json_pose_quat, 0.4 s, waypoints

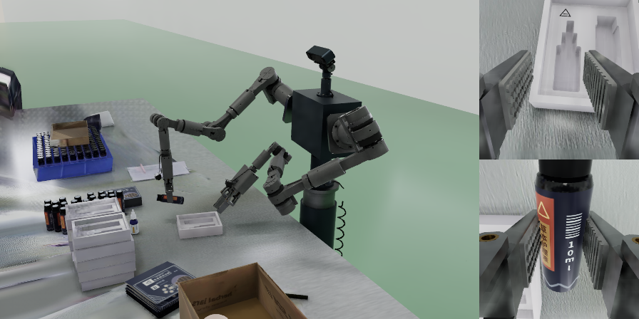R 608 -169 109, -3 0 -100, -10 -99 0, 27. L 436 -16 108, 70 -1 -72, -2 -100 0, 37. Base. Camera 893 1642 938, -29 -89 -34, -95 31 0
{"right": {"position": [0.608, -0.169, 0.109], "rotation": [0.001, -0.999, 0.051, 0.016], "gripper": 0.027}, "left": {"position": [0.436, -0.016, 0.108], "rotation": [0.002, 0.927, -0.008, 0.376], "gripper": 0.037}, "base": [0.000, 0.000, 0.000]}

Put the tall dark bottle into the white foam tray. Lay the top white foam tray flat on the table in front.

{"right": {"position": [0.557, -0.105, 0.089], "rotation": [0.000, -0.998, 0.049, 0.051], "gripper": 0.000}, "left": {"position": [0.384, 0.049, 0.126], "rotation": [-0.020, 0.946, 0.063, 0.316], "gripper": 0.038}}
